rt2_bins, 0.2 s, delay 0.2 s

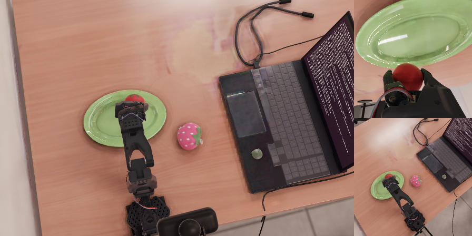R 266 -26 61, 58 -4 -82, 25 96 14, 48. Camera -308 6 1423, 35 -10 -93, -27 -96 0

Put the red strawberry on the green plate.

0 127 146 124 130 125 143 242
